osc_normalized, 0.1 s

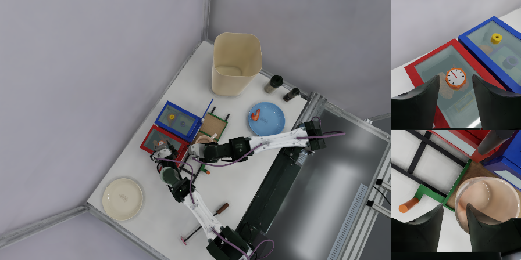R 390 31 101, 50 36 -79, 59 -81 1, 36. L 584 108 149, 83 -51 -22, -52 -85 0, 53. Camera 405 95 986, 10 -15 -98, -84 -54 0

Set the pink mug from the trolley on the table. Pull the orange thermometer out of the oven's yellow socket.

[-0.002, -0.001, 0.001, 0.000, 0.000, 0.000, 0.17, 0.000, 0.000, 0.000, 0.000, 0.000, 0.000, -0.21]
